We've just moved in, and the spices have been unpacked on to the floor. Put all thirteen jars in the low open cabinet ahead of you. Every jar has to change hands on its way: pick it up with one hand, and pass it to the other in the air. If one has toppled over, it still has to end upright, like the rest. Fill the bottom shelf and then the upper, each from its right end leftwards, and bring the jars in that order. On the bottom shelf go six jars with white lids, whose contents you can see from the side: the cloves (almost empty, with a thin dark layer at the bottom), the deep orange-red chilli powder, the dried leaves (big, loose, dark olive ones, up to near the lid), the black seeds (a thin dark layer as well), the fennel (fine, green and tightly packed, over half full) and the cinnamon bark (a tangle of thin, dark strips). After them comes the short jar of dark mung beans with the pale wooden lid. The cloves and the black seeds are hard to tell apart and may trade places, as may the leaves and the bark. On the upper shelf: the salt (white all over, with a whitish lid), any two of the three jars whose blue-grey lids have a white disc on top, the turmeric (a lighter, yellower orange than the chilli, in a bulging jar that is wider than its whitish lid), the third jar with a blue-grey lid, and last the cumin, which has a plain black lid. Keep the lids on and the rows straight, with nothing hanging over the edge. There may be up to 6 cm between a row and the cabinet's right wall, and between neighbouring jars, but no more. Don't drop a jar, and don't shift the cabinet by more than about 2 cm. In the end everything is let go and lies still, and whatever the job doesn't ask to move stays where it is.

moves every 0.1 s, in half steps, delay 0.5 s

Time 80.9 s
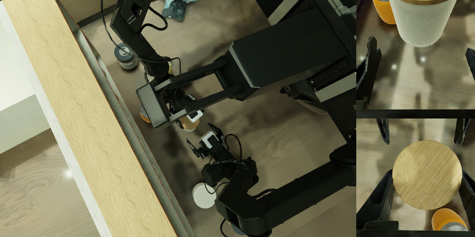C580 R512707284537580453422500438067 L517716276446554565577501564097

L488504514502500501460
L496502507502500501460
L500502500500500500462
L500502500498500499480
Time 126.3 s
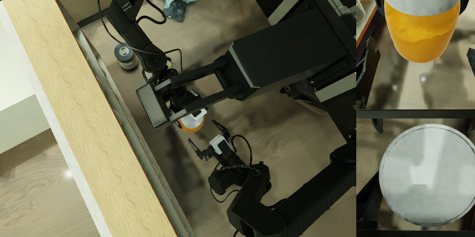C580 R512694284535583456422500438089 L517697276441537571577501563100

L479514525498500499500
L483512521
L488504512499500502468
L493502505500500500468
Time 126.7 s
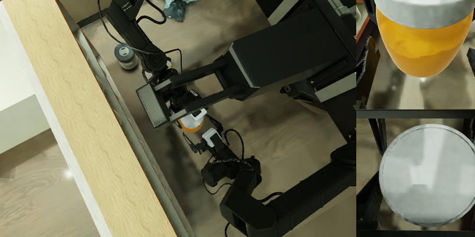C580 R512694284535583456422500438089 L513700281442538572578500563100

L497500501500500500479
L499500502500500500479
L499500502500500500479
hold
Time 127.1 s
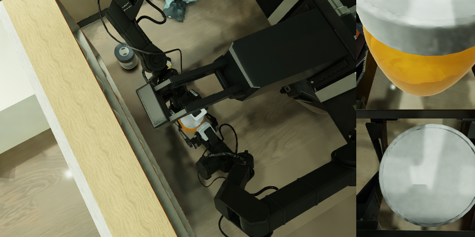C580 R512694284535583456422500438089 L510703285442538571578501563090

R500500500500500500514
R500498500500500500513
R500498500502500501510
R497504505 L496492500
R491506513 L501486489504500506490
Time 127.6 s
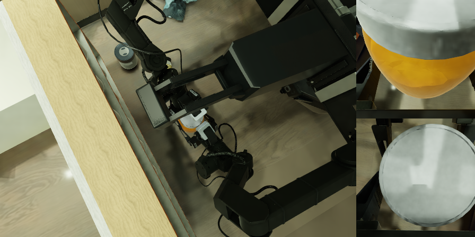C580 R512694284535583456422500438089 L510703285442538572578501563089

R485508522 L509482478505500507490
R470508539 L524482456505498507490
R463512553 L536482444506498510490
R444518577504502500500 L529468427507492508490
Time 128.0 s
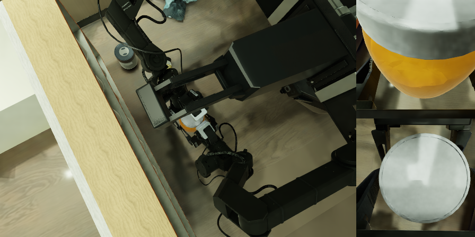C580 R512693284535582455422500438100 L510704286443540571578499563089

R431524593506504501500 L518456419506486505490
R414536611507508504500 L484430412505476507490
R410542618507510504500 L459416411506470505490
R409550625511514505500 L433406420507464508490
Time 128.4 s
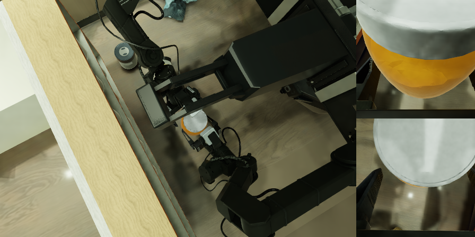C580 R507693289535582455421500438100 L514700279440532573578502563089

R412552624513514506500 L416406427507458508490
R412556624513514506500 L398412440510454512490
R410558623511516505500 L385414448513452515490
R411560626511516505500 L378432466512452512490
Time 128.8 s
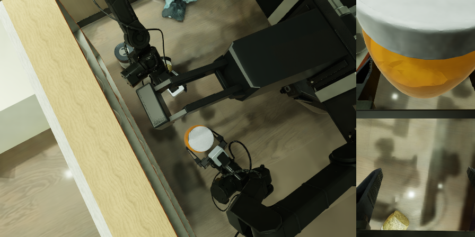C580 R492699307534581453419500441100 L512688263429526566568498574089

R411562626511516505500 L375448478509450509490
R408562622507518504500 L377478501503456499490
R407560621504516502500 L380502517498460490490
R405562620504516502500 L401514520495468484490
